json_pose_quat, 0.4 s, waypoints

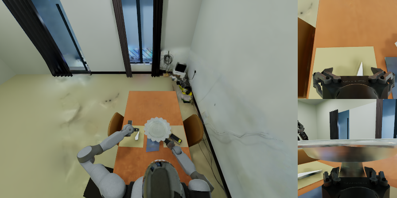R 593 -36 89, 76 64 -4, 64 -76 0, 67. L 589 236 140, 50 -2 -86, -5 -100 0, 102. Camera -54 36 1300, 70 2 -72, 2 -100 -1
{"right": {"position": [0.593, -0.036, 0.089], "rotation": [0.238, -0.676, -0.247, -0.652], "gripper": 0.067}, "left": {"position": [0.589, 0.236, 0.140], "rotation": [0.005, 0.965, -0.025, 0.262], "gripper": 0.102}}

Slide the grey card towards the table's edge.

{"right": {"position": [0.595, -0.041, 0.109], "rotation": [0.239, -0.676, -0.247, -0.653], "gripper": 0.026}}
